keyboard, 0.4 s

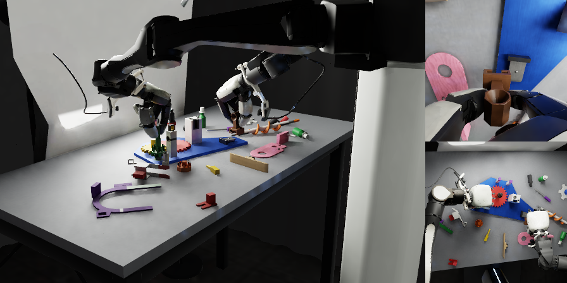R 78 413 1462, 7 100 5, -70 1 72, 13, tips -14 -90 78, -13 -51 83, -23 -74 14, -41 -74 7, -58 -73 -5. L -152 406 1324, 31 94 -15, 49 -2 87, 14, tips 14 -91 76, 14 -51 75, 18 -72 14, 35 -73 4, 53 -71 -3. Camera 492, 0 31 95, 100 0 0

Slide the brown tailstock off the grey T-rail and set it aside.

R> a13 f4 s43 q3 x13 L> a1 j1 z7
